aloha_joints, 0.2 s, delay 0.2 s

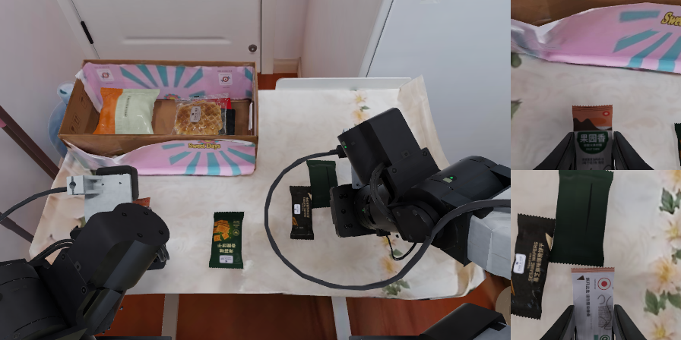R joints 29 60 30 -36 8 19, 212 -139 70, 43 7 -90, 15 -99 -1, 25. L joints -49 28 15 -39 -38 -42, 187 173 94, 78 4 -62, 9 -99 5, 25. Camera -25 5 570, 52 0 -86, 0 -100 0
[-0.850, 0.484, 0.256, -0.677, -0.660, -0.725, 0.25, 0.513, 1.045, 0.524, -0.625, 0.145, 0.332, 0.25]

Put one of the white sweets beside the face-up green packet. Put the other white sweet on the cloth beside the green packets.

[-0.771, 0.365, 0.191, -0.708, -0.551, -0.567, 0.23, 1.035, 1.433, 0.777, -0.654, 0.368, 1.001, 0.23]
